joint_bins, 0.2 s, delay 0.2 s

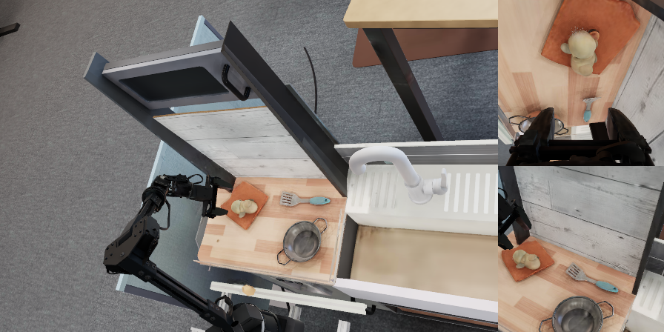R joints 39 18 18 -29 70 143, 272 137 113, 15 -48 -86, 99 6 14, 54. Camera -9 -502 913, 35 56 -75, 21 -83 -52

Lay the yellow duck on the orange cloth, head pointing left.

128 128 128 128 128 128 254
